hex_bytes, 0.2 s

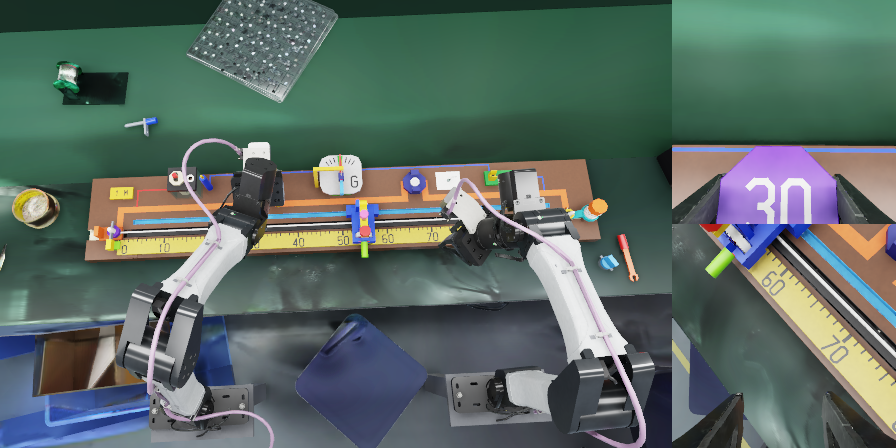R 223 924 230, -51 85 13, 61 25 76, 38. L -163 979 386, -3 70 71, 100 1 4, 46. Camera 1084, 0 96 27, 100 0 0

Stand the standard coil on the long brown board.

80080080080080080092B7EB7FB811800800800FFF
